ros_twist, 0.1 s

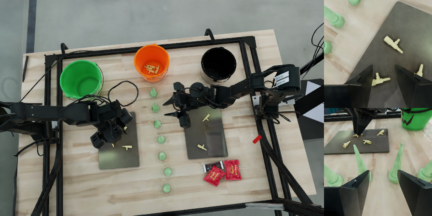R 49 -41 76, -4 89 -45, 100 2 -5, 39. L -30 157 51, -31 -41 -86, -54 82 -20, 30. Camera -194 -6 1035, 25 -2 -97, -11 -99 -1

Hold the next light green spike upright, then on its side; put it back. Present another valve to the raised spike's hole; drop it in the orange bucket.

right_twist: {linear: {x: -0.028, y: -0.003, z: -0.021}, angular: {x: 0.14, y: -0.03, z: 0.09}}
right_gripper: {position: 0.040}
left_twist: {linear: {x: 0.018, y: 0.046, z: 0.000}, angular: {x: 0.20, y: 0.05, z: -0.22}}
left_gripper: {position: 0.030}
